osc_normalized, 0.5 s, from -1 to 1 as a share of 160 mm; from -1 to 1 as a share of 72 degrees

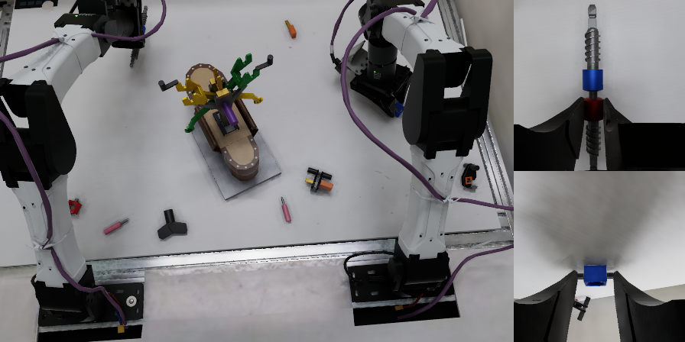R 385 -362 17, -15 -21 -97, 73 -68 3, 39. L 592 219 57, 70 -12 -71, -17 -99 0, 21. Camera -30 -28 804, 33 -1 -94, -7 -100 -1

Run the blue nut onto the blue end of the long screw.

[0.017, 0.004, 0.162, -0.007, -0.007, 0.000, 1.00, 0.000, 0.000, 0.000, 0.000, 0.000, 0.000, 1.00]
